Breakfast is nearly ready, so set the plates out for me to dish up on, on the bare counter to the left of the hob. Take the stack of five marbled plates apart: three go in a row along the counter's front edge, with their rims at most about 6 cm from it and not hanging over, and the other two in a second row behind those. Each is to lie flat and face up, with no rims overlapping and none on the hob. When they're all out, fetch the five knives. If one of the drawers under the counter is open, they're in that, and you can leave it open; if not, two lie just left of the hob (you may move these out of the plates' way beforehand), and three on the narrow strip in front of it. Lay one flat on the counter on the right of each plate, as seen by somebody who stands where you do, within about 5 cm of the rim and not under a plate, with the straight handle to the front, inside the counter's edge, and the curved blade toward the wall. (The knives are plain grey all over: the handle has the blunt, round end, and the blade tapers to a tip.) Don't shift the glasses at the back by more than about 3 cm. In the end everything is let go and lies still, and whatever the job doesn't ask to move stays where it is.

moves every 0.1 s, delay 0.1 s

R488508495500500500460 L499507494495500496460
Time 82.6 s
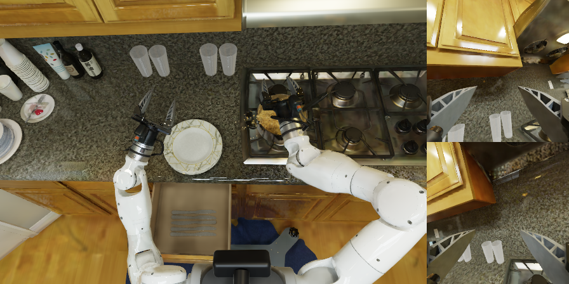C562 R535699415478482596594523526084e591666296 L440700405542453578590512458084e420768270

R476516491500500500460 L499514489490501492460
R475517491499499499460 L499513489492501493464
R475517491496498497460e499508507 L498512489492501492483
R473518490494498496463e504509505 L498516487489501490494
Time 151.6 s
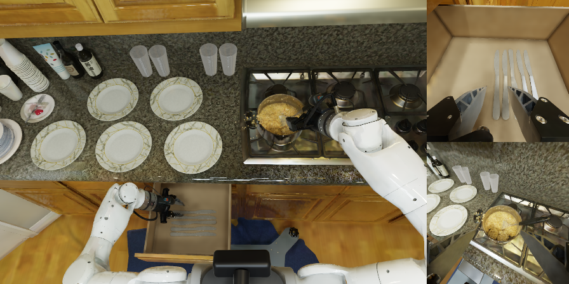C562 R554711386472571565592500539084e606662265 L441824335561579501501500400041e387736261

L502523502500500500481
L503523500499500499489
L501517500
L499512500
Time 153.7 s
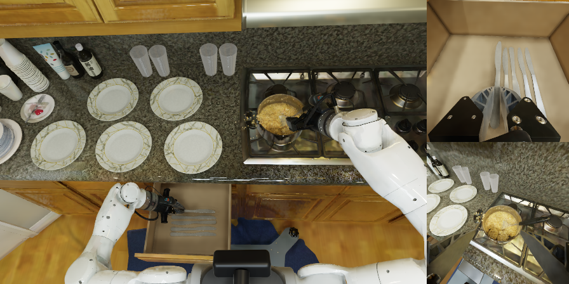C562 R554711386472571565592500539084e606662265 L442826335561579500500499400011e387735262

L500499501
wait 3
L499481498501498500490
L497462494
L495450493500498500490
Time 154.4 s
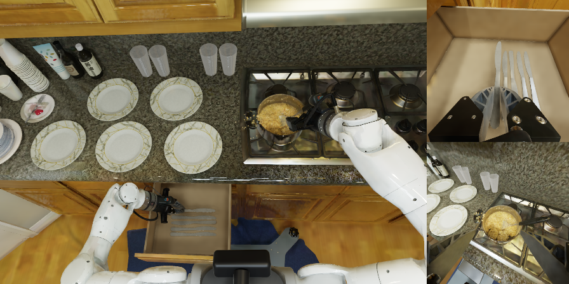C562 R554711386472571565592500539084e606662265 L442821334562579501503500400011e385730260

L496446493500497500490
L493445499501497501490
L492446504500498502490
L491448514500493501490
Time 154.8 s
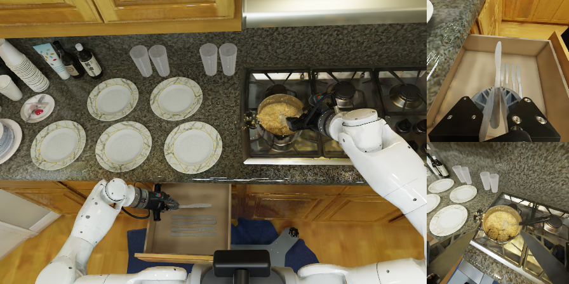C562 R554711386472571565592500539084e606662265 L439798333562579504508499400011e380710256

L491449522501488500490
L488455530501484501490
L488459535501482501490
L489461541501483501490
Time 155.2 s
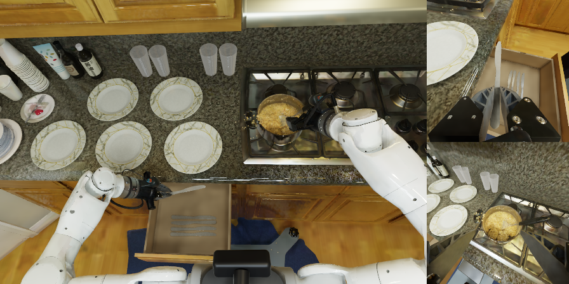C562 R554711386472571565592500539084e606662265 L435776345559579518531499405011e380701256

L488463545501483501490
L491463549502483499490
L492460552503483497490e508548531
L493471547503482498490
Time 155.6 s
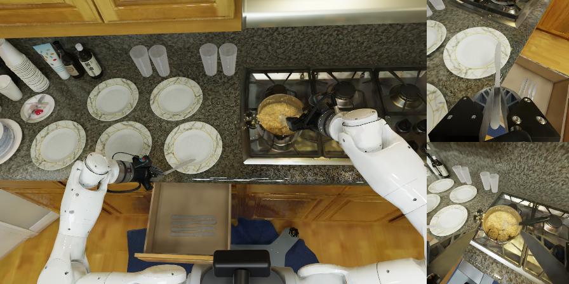C562 R554711386472571565592500539084e606662265 L429763364551580532554499416011e381716261

L488487537502481500490
L490500524501482500490
L492504517501482500490
L493508512500482500490e495484489
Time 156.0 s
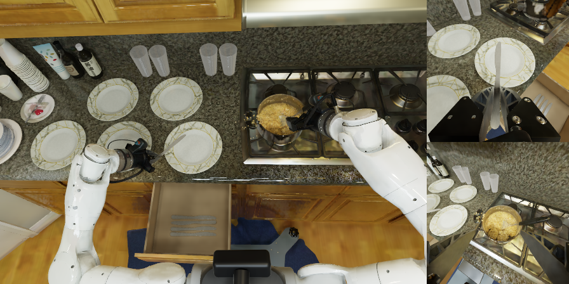C562 R554711386472571565592500539084e606662265 L424761376539579547576500435011e382719265

L493510511500482500490e492466487
L485517510499479502490e494469489
L486522508498479501490e497485495
L487522508498479501490
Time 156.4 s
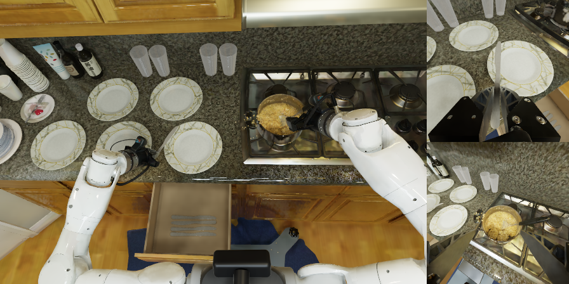C562 R554711386472571565592500539084e606662265 L421765381526578557591499458011e381714262

L489519509499481501490
L493517509500482501490
L493517510500482500490
L496518508500486500490
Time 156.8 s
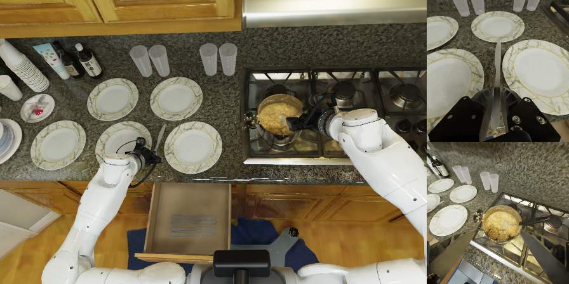C562 R554711386472571565592500539084e606662265 L416773385508579561599500487011e382717264

L496519506500489500490e502505508
L499520502500495500490e500499503
L499517500
L500513500
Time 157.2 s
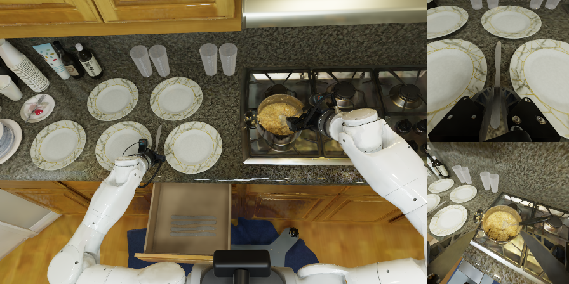C562 R554711386472571565592500539084e606662265 L415780387502578562600500496011e383720266

L499512500
L500509500
L500508500
L501508500
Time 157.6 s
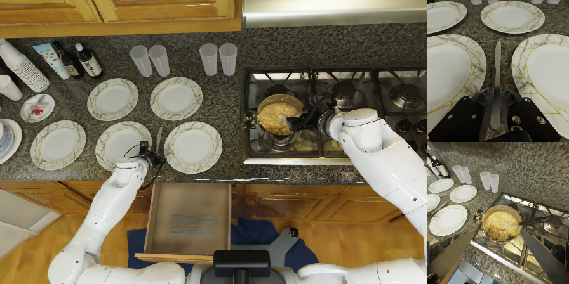C562 R554711386472571565592500539084e606662265 L414783387502579562600501496011e383720266

L501509500e499496501
L500509500e499495501
L499504500500500500514
L499500500500500500514
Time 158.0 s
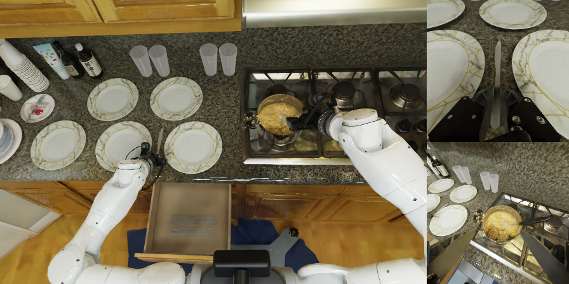C562 R554711386472571565592500539084e606662265 L415786387503579562600500496013e383719267

L499500500500500500511
hold
hold
hold
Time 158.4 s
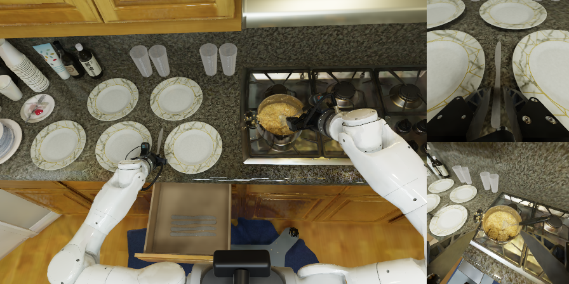C562 R554711386472571565592500539084e606662265 L414786387503579562600500496024e382718266

L502482497
L505464494
L509466496501508500517
L511482496501517500517
L510495492500519500509
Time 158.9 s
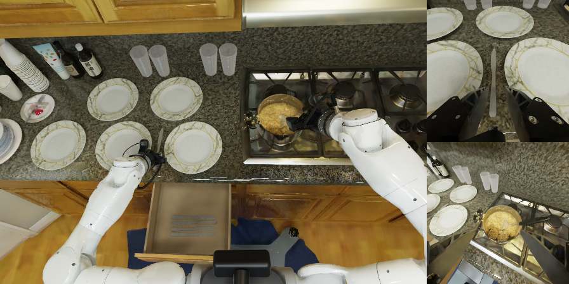C562 R554711386472571565592500539084e606662265 L418776384510579560599500483039e382715264

L511499491500518500500
L513502489500519500500
L514503488499519500500
L513502489499519500500
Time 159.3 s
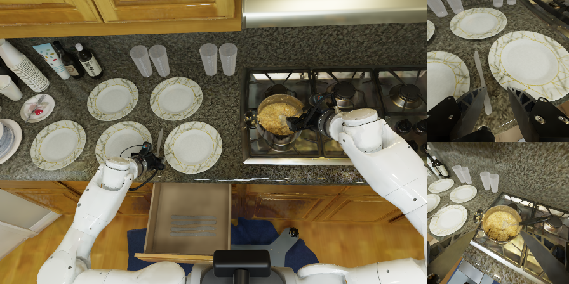C562 R554711386472571565592500539084e606662265 L424776380527579555590500456040e381712262

L514501490500519499500
L513501489500519499500
L512502489500519500500
L513502486500519500500
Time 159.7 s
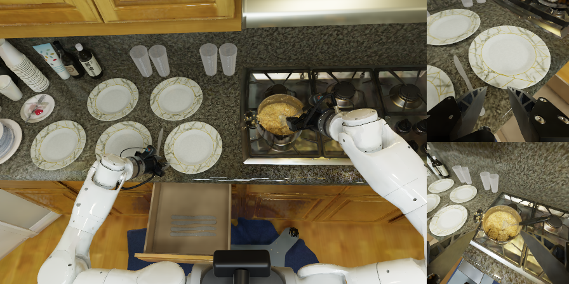C562 R554711386472571565592500539084e606662265 L430777375542579545573500431040e381713263

L514503483500519499500
L514505477500519500500
L514507472500519500500
L514508469500519500500
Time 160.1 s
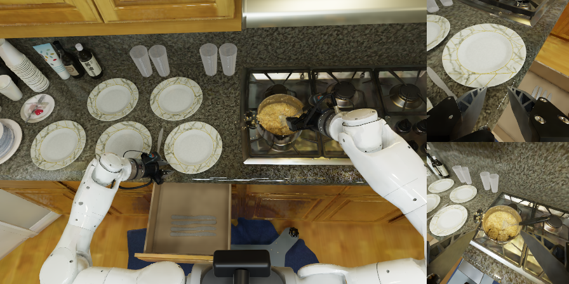C562 R554711386472571565592500539084e606662265 L436779365553579531550500413040e381713264

L512509468500519500500
L512510466499519500500
L511511467499519500500
L510513469500520500500
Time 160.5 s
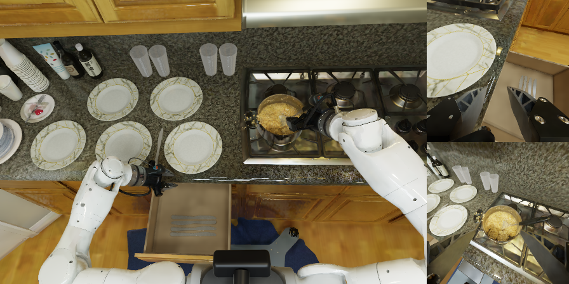C562 R554711386472571565592500539084e606662265 L441782351560579514523500403040e381713263

L509515471500520500500
L506520473499514500500
L504525474499509500500
L502522478499507500500
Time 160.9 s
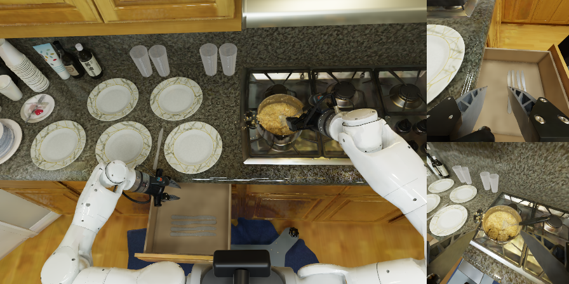C562 R554711386472571565592500539084e606662265 L443790340562579501501501400040e381714264

L499525482499504500500
L497530485
L495535482
L497524487
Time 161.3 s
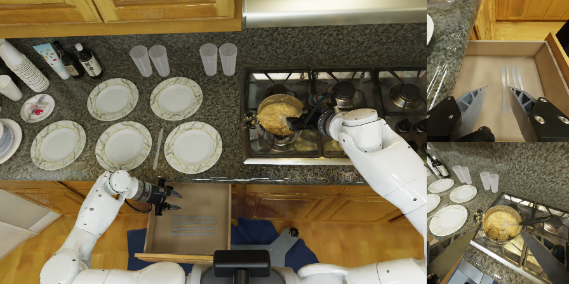C562 R554711386472571565592500539084e606662265 L443801334562579499498501400040e381714262

L498525490
L498529492
L498531489
L498524492
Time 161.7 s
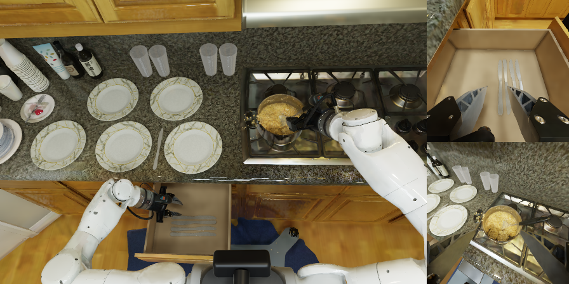C562 R554711386472571565592500539084e606662265 L442812331562579499498500400040e381716262

L500519496
L502516498
L502514498
L501511498
